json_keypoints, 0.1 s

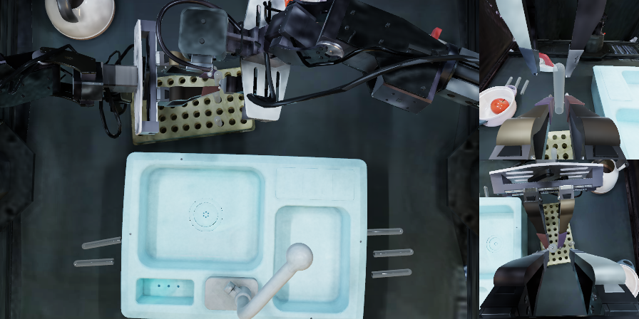R 145 22 254, 3 51 -86, 100 -5 0, 26. L 137 41 213, 4 -93 -36, -100 -4 0, 8. Camera 3 1 875, 4 0 -100, 1 -100 0
{"right": {"points": [142.4, -39.7, 357.3, 122.5, 22.8, 254.2, 168.5, 20.7, 254.3]}, "left": {"points": [132.7, 152.7, 256.4, 123.0, 40.2, 213.3, 151.4, 41.4, 213.2]}}

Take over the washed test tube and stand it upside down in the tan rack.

{"right": {"points": [139.2, -37.5, 362.3, 119.9, 26.2, 259.9, 165.0, 24.1, 260.1]}, "left": {"points": [137.3, 151.1, 258.5, 133.0, 38.5, 216.1, 153.0, 39.5, 216.0]}}
